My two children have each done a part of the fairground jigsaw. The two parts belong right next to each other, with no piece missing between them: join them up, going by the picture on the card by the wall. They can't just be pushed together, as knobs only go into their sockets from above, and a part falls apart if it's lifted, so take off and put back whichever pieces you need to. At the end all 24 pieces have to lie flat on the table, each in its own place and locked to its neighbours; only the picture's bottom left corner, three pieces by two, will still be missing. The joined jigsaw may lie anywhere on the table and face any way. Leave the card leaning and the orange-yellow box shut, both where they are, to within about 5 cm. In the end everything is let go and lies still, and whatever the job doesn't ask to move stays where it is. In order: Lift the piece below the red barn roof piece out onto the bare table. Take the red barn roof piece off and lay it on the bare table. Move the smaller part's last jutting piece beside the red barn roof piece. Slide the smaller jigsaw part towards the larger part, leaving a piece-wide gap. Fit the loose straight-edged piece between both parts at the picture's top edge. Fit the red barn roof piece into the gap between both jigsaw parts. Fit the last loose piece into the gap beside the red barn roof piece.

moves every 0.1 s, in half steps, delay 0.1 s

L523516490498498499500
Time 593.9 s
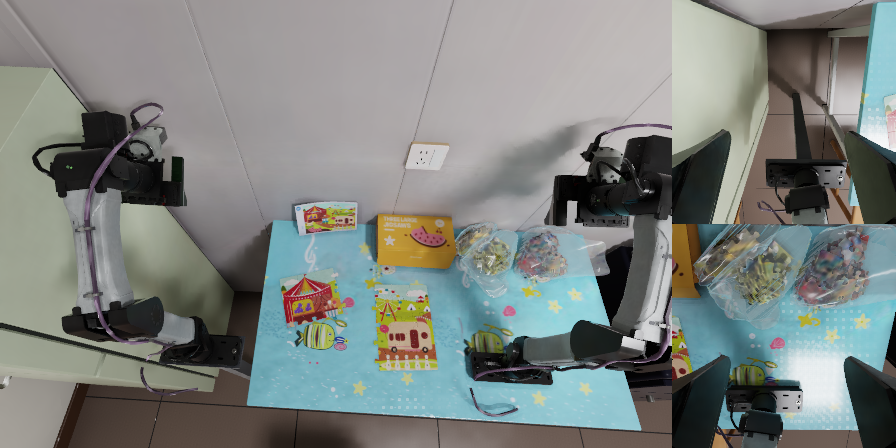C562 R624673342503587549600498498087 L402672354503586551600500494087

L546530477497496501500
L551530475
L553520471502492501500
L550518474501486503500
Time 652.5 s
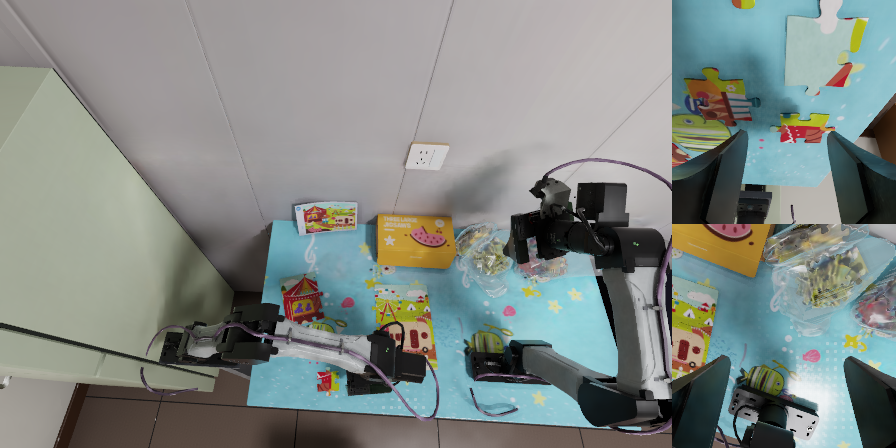C562 R600685332477581554595505532087 L503741271497600500508500400063

R428514496521468516500 L448442552498498490500
R427516498521468516500 L447450554499498488500
R426518495521468516500 L444452556498498490500
R445508501518478514500 L466458539499500488500
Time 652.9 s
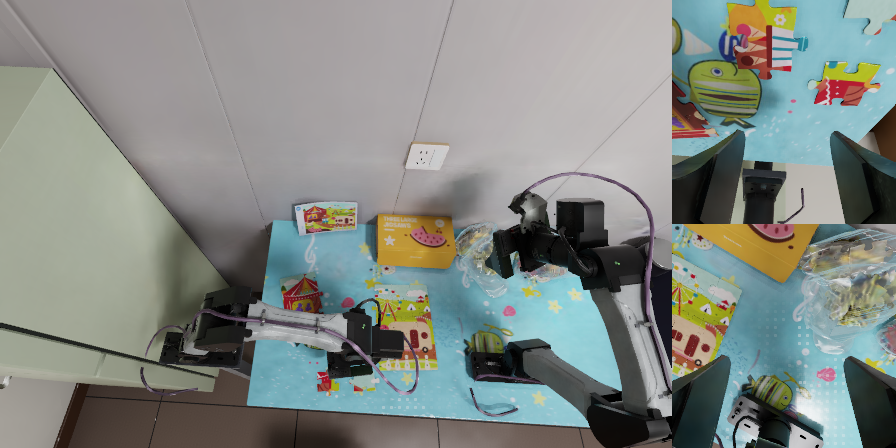C562 R589692328464577553587507549087 L490736281496600499512500401065

R443506502518478514500 L468460540499500488507
R436508501518478516500 L459464544499500488507
R425520492518472518500 L441464553500498491500
R443508497516480517500 L459464544499498488500
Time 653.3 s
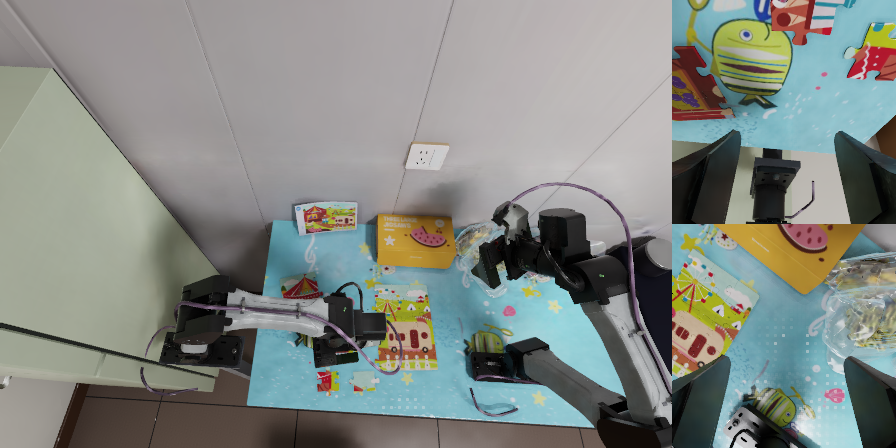C562 R582695326457573552581506558087 L484734287496600499514500401072

R442506499516480517500 L462466543499500488500
R436508498518478518500 L456474545501500489500
R424520490517472520500 L440476550500500491500
R443508497513480518500 L458474541500500491500
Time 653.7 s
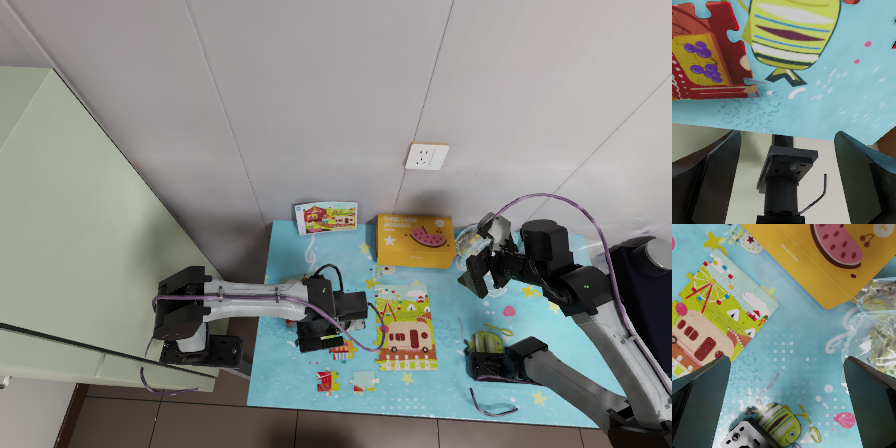C562 R575701324448569550573506568087 L475732294497600499518499402072

R442504499515480519500 L461476540501502489500
R434506497518478521500 L454482544500502491500
R425518488517474520500 L441486548501502494500
R423518487517472520500 L439486556502498492500
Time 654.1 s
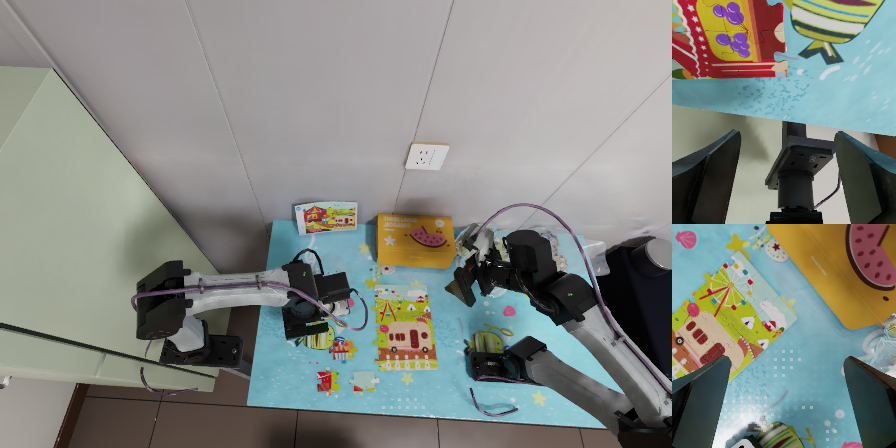C562 R566707321439565545563506578087 L465732302498600498522499402072

R422514493517474523500 L442488555503502490500
R428510496517476523500 L447490549502502492500
R426512495517474523500 L469514547502504492500
R421512492517472523500 L488540544502506492500
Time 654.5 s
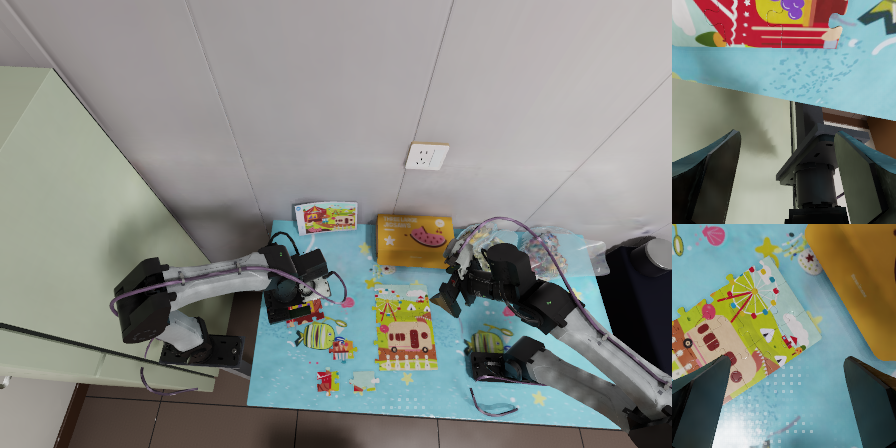C562 R558713318431561540553504585087 L456732309498600498526498403072

R429510492516476522500 L501544537502506492500
R431512493514476521500 L516544531504506493500
R436510493514478521500 L525540525505506491500
R437506492514476521500 L527536521505506491500
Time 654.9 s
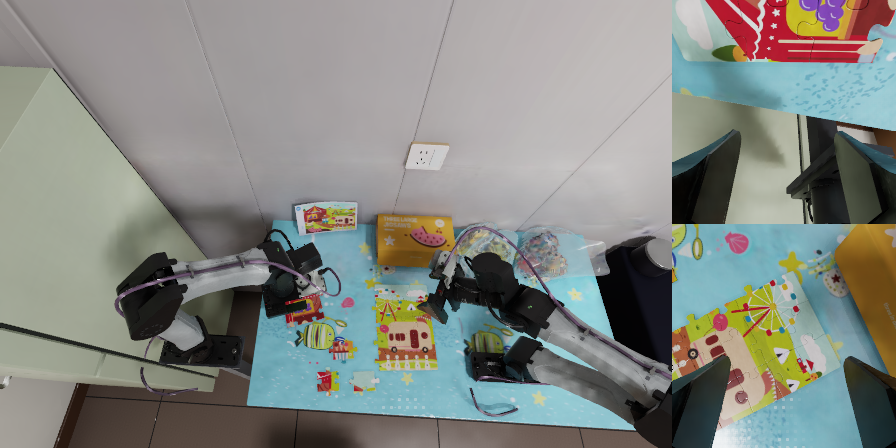C562 R550719316425556534543503590087 L454740314499600497525498403072

R450496496513480518500 L521524516504504493500
R456492497513484518500 L518514514503502495500
R459492497514484516500 L514508512503502495500
R460498490510482515500 L511508510
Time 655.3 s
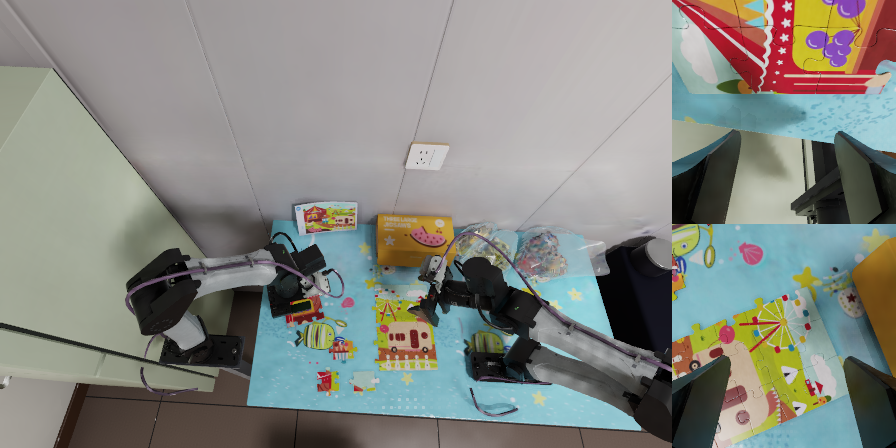C562 R545722315420552531537502593087 L457745315500600498524498403072

R465498493509484514500 L507506508
R467496494509486514500 L505506507
R468494492510486512500 L505504507
R469496490508486511500 L503506506
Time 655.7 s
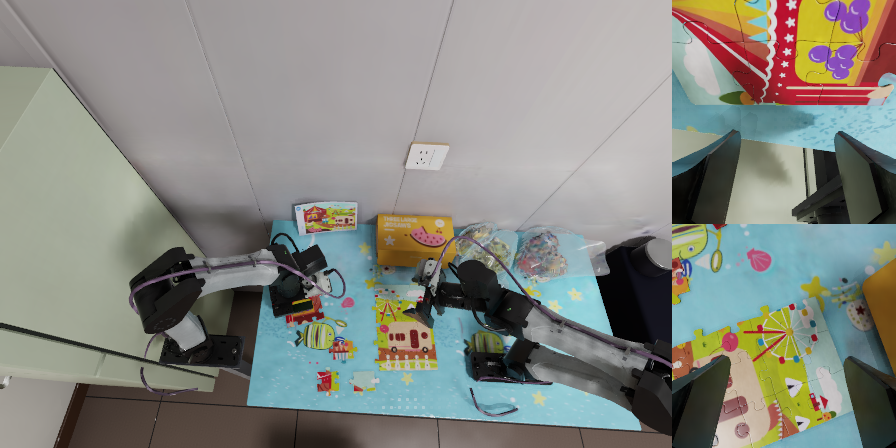C562 R541724314418550528533500594087 L458746316501600499524499403072

R471496491508486511500 L503504506
R479496493506488510500 L503502506
R483492493506490510500 L502500505
R485490494506492510500 L502498505
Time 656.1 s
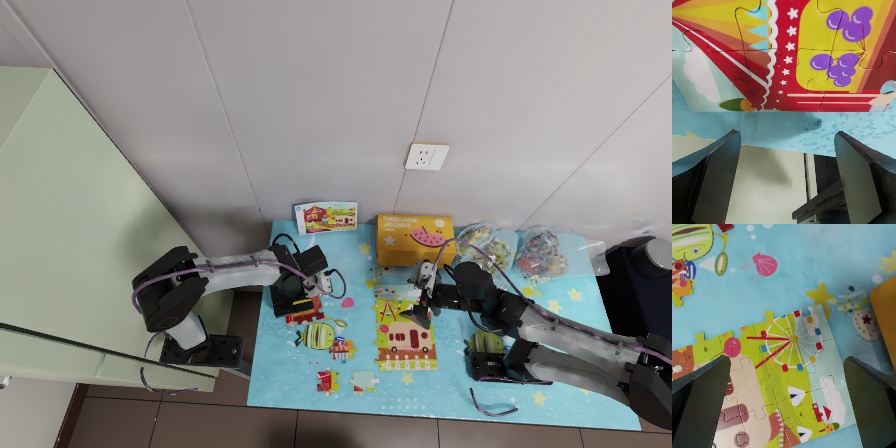C562 R539725314417549527530499595087 L458747316501600499524499403072

R485490494504492509500 L500496504
R486492493504492509500 L500496504
R488492494503492506500 L500496504
R488492494503492506500 L500496504
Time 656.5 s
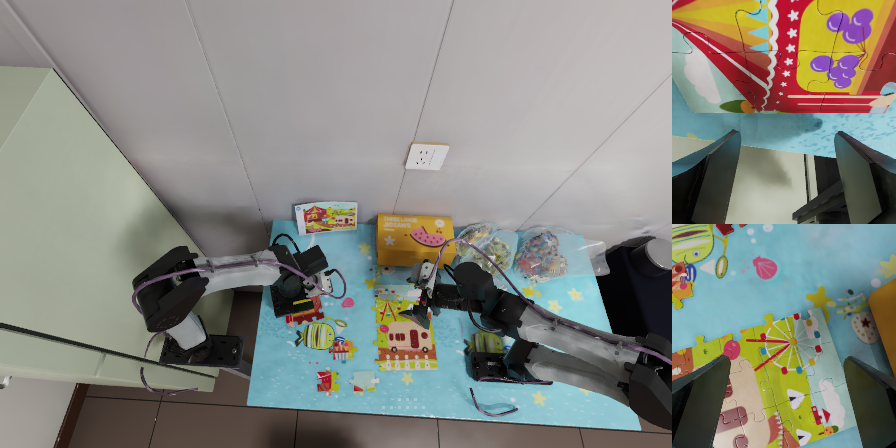C562 R539725314416548527530499595087 L458747316501600499524499403072

R488492494503492506500 L500496504
R488492494503492506500 L501496503
R488492494503492506500 L501496503
R488492494503492506500 L502496501
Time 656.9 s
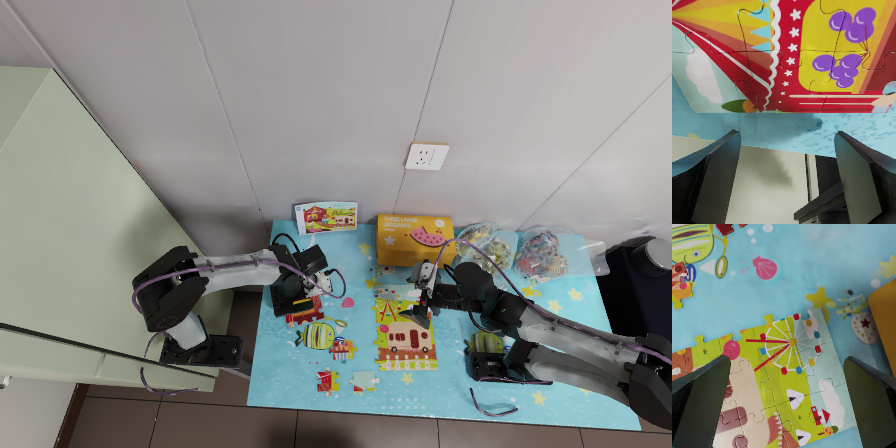C562 R539725314416548527530499595087 L458747317501600499523499403072

R489492492503492506500 L502496501
R488492494503492506500 L502496501
R489494494502494505500 L502496501
R491496495502494505500 L502496501
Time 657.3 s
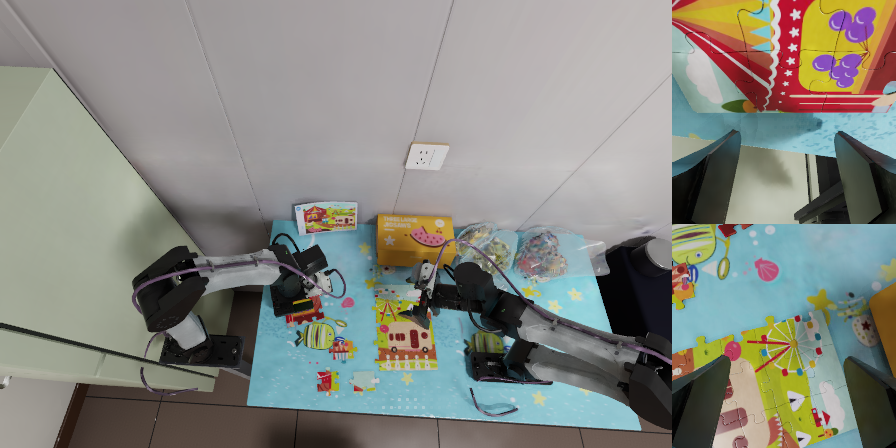C562 R539724314416547526529498596087 L458747317501600499523499403072

R491496495502494505500 L502496501
R491494495502494505500 L502496501
R493496496502496505500 L502496501
R493496496502496505500
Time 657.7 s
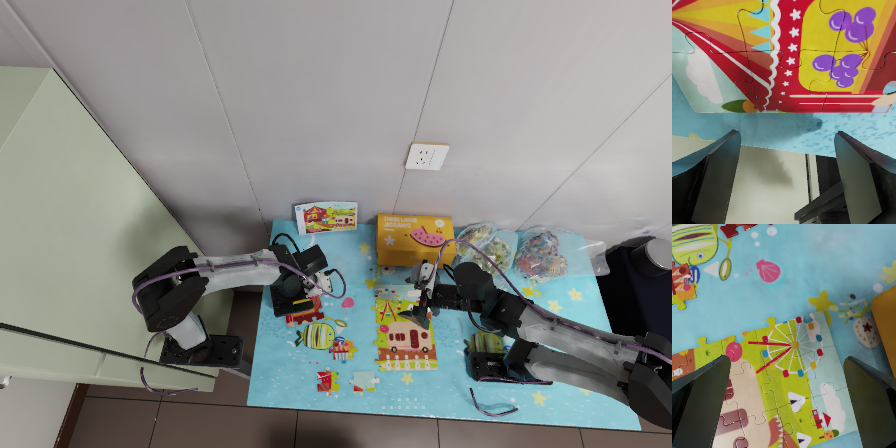C562 R538724314415547526528499596087 L458747317501600499523499403072

R493496496502496505500
R493496496
R494496495
R494498495
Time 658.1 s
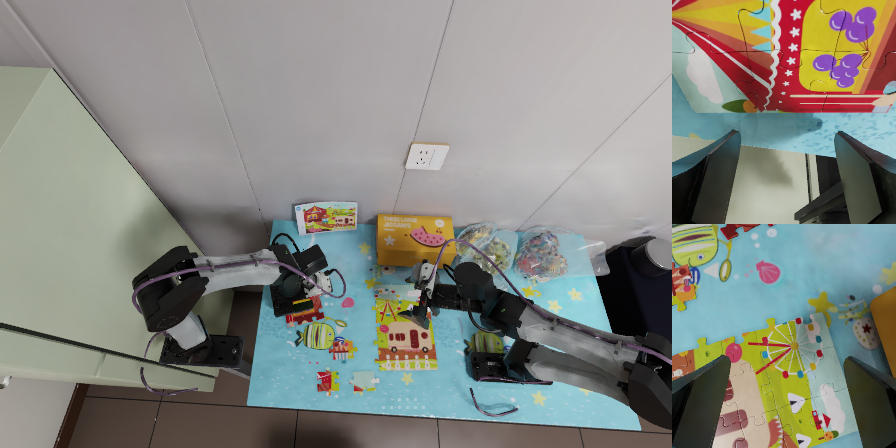C562 R538724314415546526528498596087 L458747317501600499523499403072

R496498495
R495496497
R495496497
R495498497
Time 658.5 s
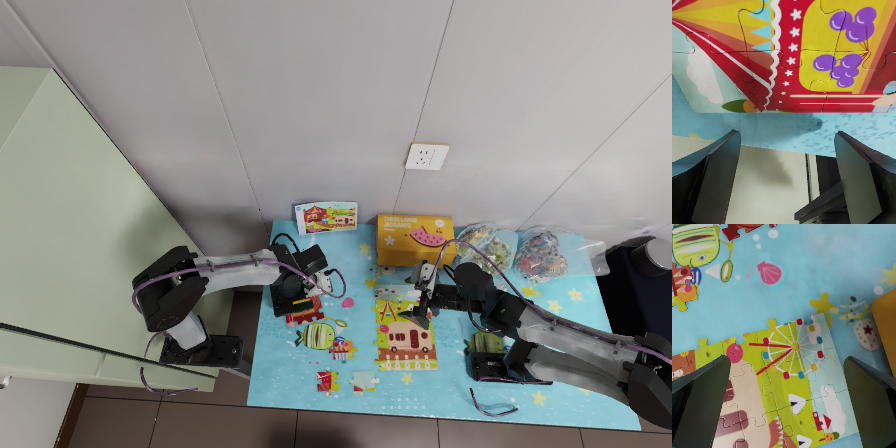C562 R538724314415546525528498596087 L458747317501600499523499403072

R495498497
R496498498
R497498496
R497498496
R497498496
R497498496
R497498496
R496498498
R496496498
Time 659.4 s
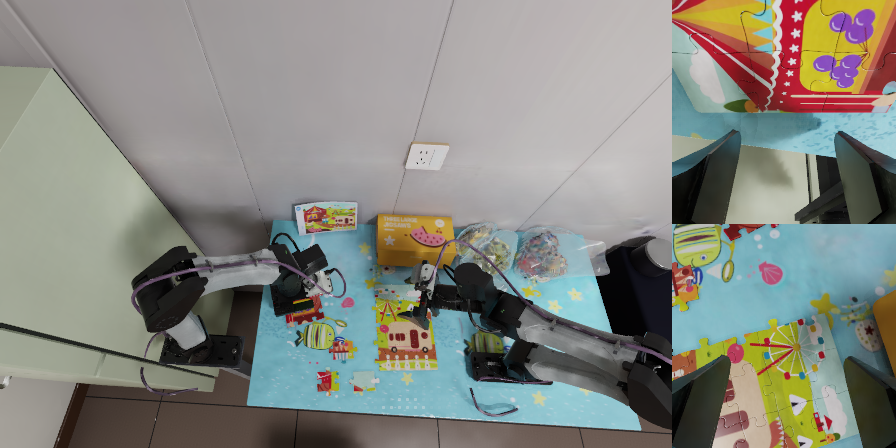C562 R538724313414545525527499596087 L459747317502600499523499403072

R498496499
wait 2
L503506499
L504512500502500496500
L504514500
L504516500
L503518499
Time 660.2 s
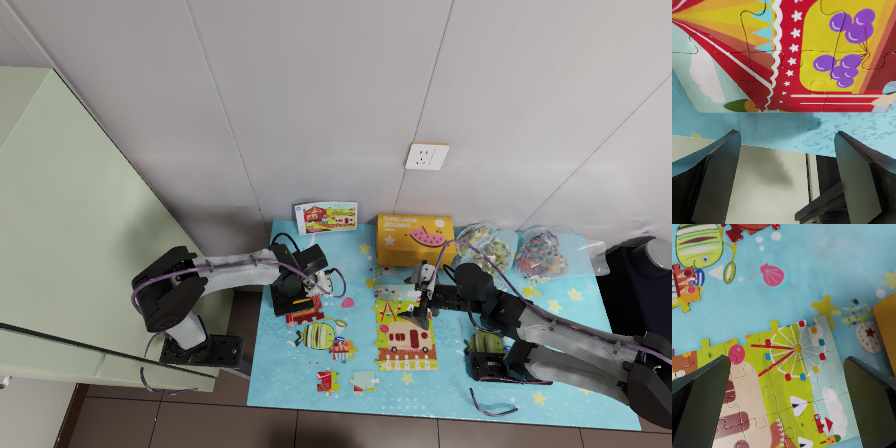C562 R538724313414545524527499596087 L459747317502600499523499403072

L503518499
L501518498
L499518497
L497518496
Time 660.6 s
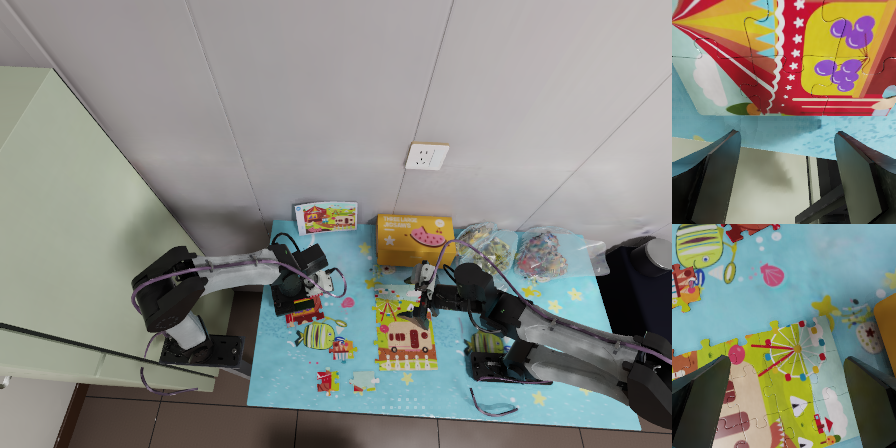C562 R538724313414545524526499596087 L459747317503600500523499403072

L497518496
L497514496
L501512498
L499512497
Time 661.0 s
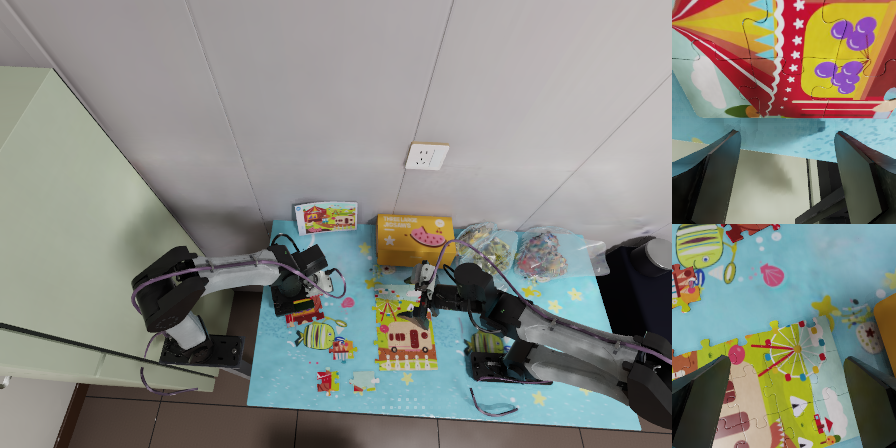C562 R538724313414545524526499596087 L459748317503600500523499403072

L499512497
L497512496
L497512496
L497512496
L497512496
L497512496
L499510497
L501506498
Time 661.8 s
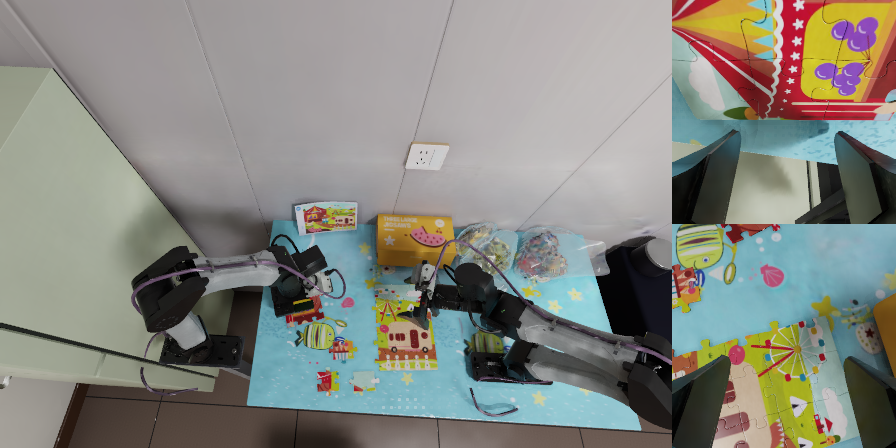C562 R538724313414544524526498596087 L459749317503600500523499403072

L501504498
L499504497
L499504497
L499504497
L499504497
L499504497
L499504497
L499504497
L499504497
L498504499
L495510497497500505500
L491516495495500509500
L491516495495500509500
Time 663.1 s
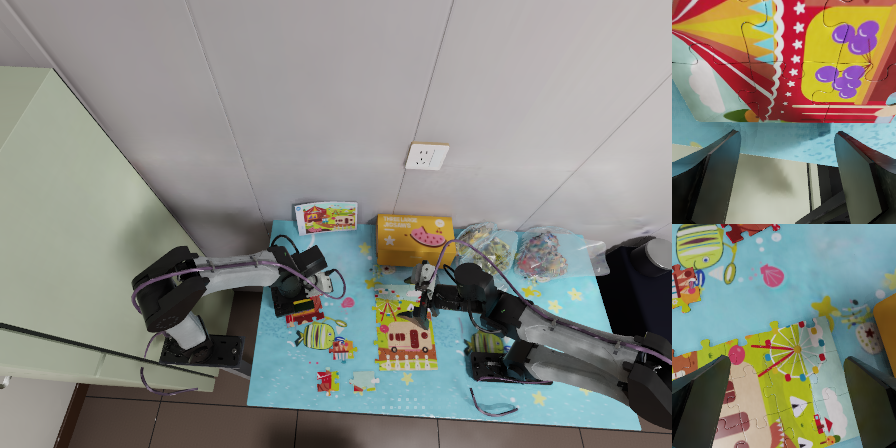C562 R538724313414544524526498596087 L459749317503600500523499403072

L491516495495500509500
L493514496496500507500
L493514496496500507500
L493514496496500507500
L493514496496500507500
L496506498498500504500
L500500500500500500500
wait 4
L503502499
L507502499499500497500
L513502498500502496500
L517502498501504498500
L524502497
L532502494501508498500
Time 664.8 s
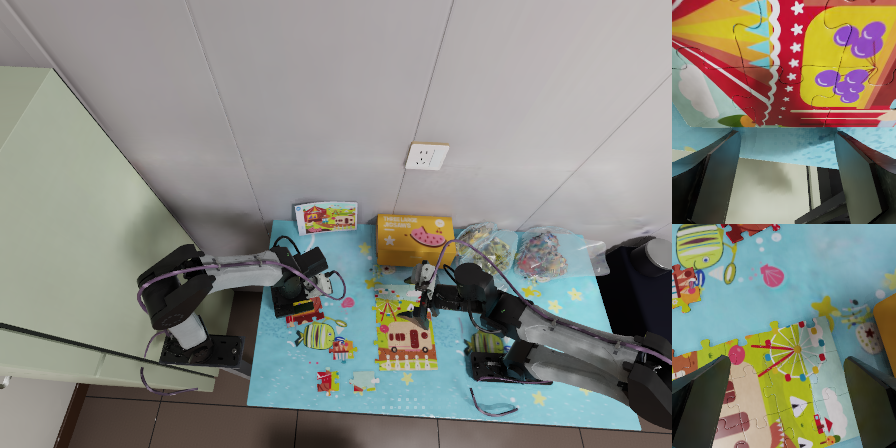C562 R538724313414544524526498596087 L458751317501600499523499403072

L539500495501508498500
L540500496499508497500
L535500498
L533502497500504496500
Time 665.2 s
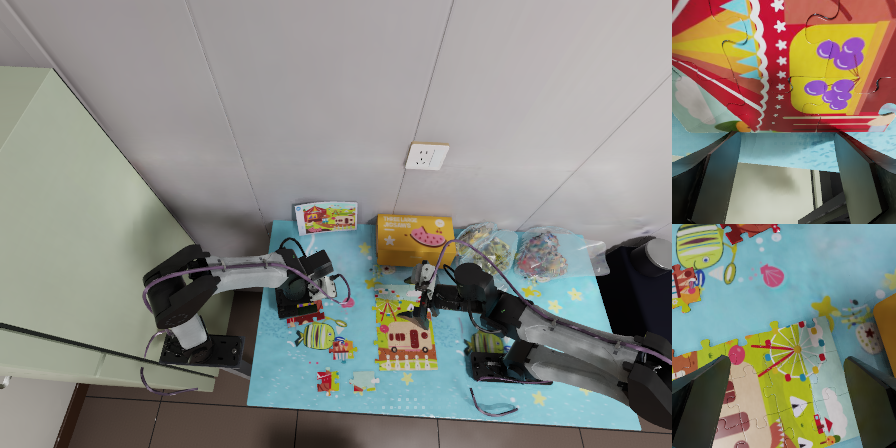C562 R538724313414544524526498596087 L461751316500600499519499402072

L536500496500506496500
L540500496500506496500
L540500496500506496500
L541502494498504495500
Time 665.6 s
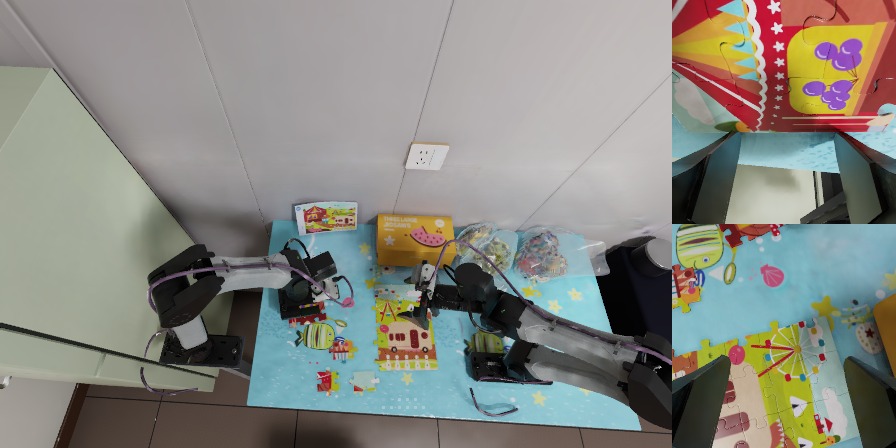C562 R538724313414544524526498596087 L463751316499600500517500401072

L534502495499504493500
L531502496499502493500
L530502495499502493500
L529502497499502493500
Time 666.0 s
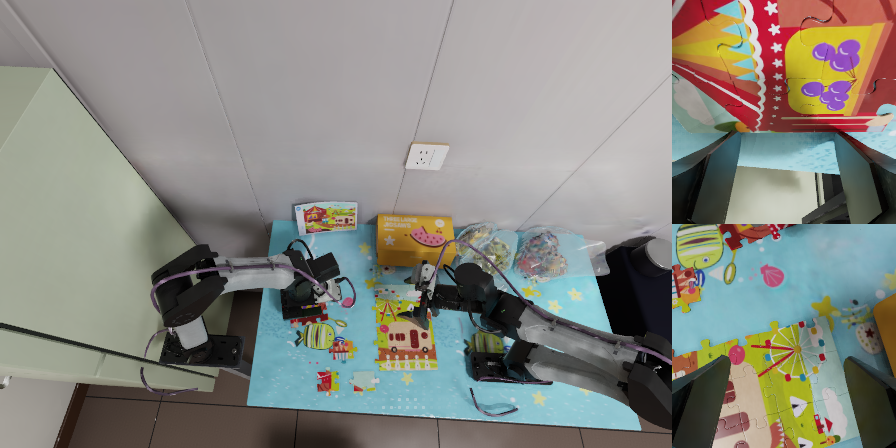C562 R538724313414544524526498596087 L464751316498600500516500401072

L529502497499502493500
L529502497499502493500
L529502497499502493500
L529502497499502493500
L526502498499500493500
L522502498497500494500
L514502498498498495500
